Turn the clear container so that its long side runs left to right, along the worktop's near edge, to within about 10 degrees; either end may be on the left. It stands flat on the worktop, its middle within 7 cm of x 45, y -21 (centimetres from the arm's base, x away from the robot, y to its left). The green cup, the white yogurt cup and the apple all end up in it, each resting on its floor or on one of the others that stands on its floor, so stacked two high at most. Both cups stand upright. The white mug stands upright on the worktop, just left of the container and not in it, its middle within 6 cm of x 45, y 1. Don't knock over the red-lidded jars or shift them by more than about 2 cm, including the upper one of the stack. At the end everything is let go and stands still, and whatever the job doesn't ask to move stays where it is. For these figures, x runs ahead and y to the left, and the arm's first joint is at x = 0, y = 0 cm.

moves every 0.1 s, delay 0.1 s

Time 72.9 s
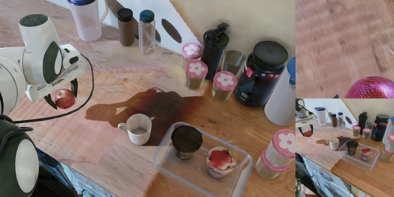C553 R425698395500600500577500564068e429586285

R528492481500510500500
R527492482500510500500
R530492482500510500500
R530492481500509500500
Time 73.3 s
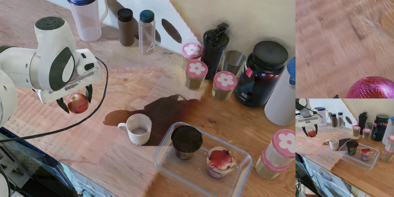C553 R438694387500600500586500552068e423586276

R528493482500509500500
R529493481500510500500
R529493481500510500500
R530493481500510500500
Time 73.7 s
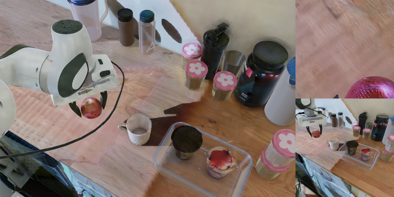C553 R451690380500600500592500538068e419586271

R529494482500510500500
R529495482500510500500
R529495482500510500500
R530496481499510500500
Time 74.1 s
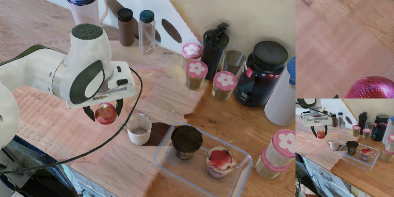C553 R463688373500600501597500524068e416587268

R530496481499510500500e502500496
R530497481500509500500e503499497
R530497481500510500500
R530498481499510499500
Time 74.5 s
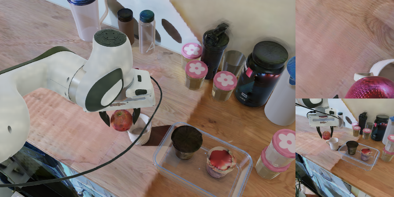C553 R476686365499600501600501509068e416587267

R531498481499510499500
R530498482500510500500
R530499481500510500500
R531499481499510499500
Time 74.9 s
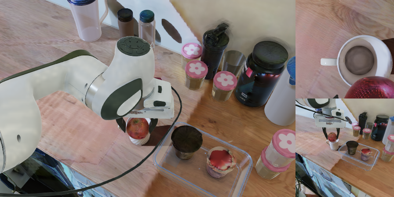C553 R489685358499600501600501494068e416587267

R531500482499510499500
R531501482499509500500
R532502483500509500500
R532502483500510500500
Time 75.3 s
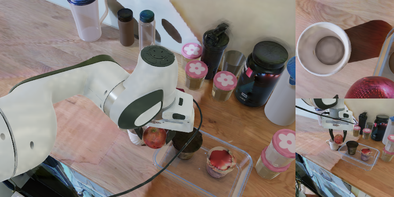C553 R501685350500600500598500480068e418586269

R532501483499510500500
R531501482499510500500
R531503483499510500500
R531506482499510500500
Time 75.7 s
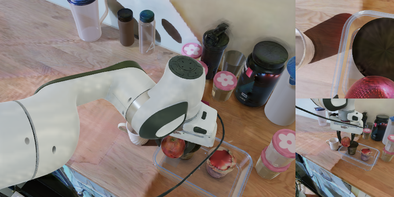C553 R514685343500600500594500465068e423585272

R530512484499509500500
R529516485500508500500
R523524488500507499500
R519529490500506499500
